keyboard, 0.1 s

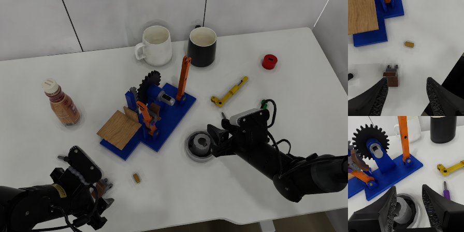R 108 591 316, -53 44 72, 85 24 47, 37. L -159 592 156, 32 89 33, 72 1 -70, 56. Camera 687, 0 86 50, 100 0 0

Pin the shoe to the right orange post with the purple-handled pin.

R> d7 f4 s1 e1 l2 z5 L> a3 r1 w6 k2 j2 x1
